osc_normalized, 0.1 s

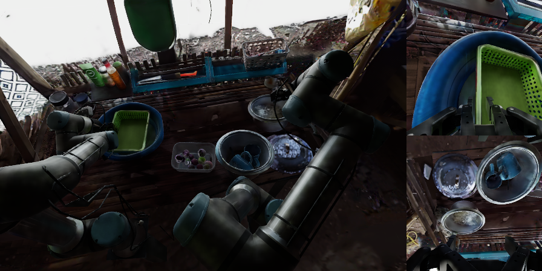R 372 -365 414, 46 0 -89, -1 100 0, 88. L 483 407 130, 41 -29 -86, -1 -95 32, 27. Camera -175 -25 1037, 55 -2 -83, -6 -100 -2

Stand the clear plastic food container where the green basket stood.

[0.000, 0.000, 0.000, 0.000, 0.000, 0.000, -1.00, -0.049, -0.023, 0.086, 0.002, 0.013, 0.040, 0.39]
